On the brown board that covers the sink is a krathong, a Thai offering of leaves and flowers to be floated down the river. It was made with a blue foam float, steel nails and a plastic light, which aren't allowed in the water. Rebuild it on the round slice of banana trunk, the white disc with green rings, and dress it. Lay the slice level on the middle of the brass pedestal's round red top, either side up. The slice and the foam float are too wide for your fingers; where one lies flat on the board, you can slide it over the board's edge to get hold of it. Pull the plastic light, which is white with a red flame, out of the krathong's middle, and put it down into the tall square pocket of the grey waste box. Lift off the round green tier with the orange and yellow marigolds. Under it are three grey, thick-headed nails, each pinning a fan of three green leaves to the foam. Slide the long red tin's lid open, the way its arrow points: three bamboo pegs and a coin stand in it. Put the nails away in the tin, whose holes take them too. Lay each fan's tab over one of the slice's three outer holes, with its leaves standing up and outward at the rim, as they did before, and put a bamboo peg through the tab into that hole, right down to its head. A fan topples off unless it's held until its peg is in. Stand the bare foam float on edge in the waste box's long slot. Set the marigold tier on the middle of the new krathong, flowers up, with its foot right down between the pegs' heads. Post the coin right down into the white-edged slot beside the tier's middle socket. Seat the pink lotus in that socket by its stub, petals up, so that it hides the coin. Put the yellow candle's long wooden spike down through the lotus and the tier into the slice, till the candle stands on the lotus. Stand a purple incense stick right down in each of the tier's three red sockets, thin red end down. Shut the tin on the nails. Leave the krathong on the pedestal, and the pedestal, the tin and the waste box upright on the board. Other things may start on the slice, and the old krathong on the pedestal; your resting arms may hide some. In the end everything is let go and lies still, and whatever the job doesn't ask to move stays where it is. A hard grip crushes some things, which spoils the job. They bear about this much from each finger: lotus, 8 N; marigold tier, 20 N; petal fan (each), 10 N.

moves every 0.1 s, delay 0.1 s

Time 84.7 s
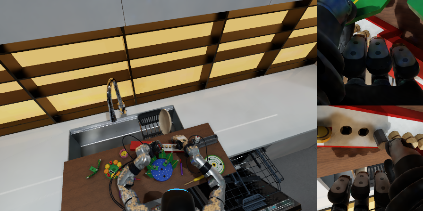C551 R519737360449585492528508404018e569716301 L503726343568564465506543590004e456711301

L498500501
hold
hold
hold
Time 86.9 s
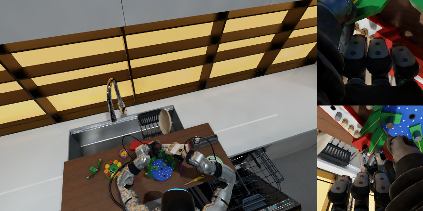C551 R512705326486599492580507441025e575697302 L502726344568565466505543590003e455711301

R492526508503493494500
R493525510503494495500
R493525510502494495500
R495522509502496496500
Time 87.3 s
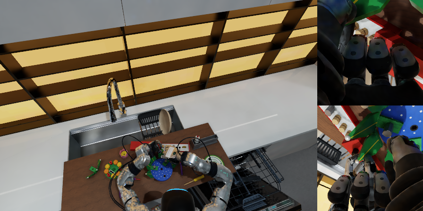C551 R508714327494600495588503452025e573700303 L502726344568565466505543590003e455711301

R496518507502497497500
R497513506501498498500
R498511506501498498500
R498510505
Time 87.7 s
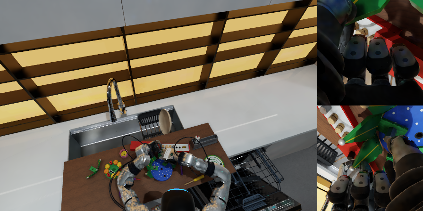C551 R507720329498600498590501457025e572702304 L502726344568565466505543590003e455711301

R498510505500499499500
R498510505500499499500
R498510505501499498500
R499509504
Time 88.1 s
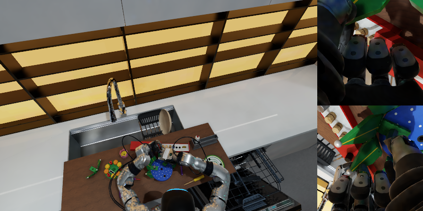C551 R506722329499600498592500460025e571703304 L502726344568565466505543590003e455711301

R500506503
R500503503
R500502502
R500502502
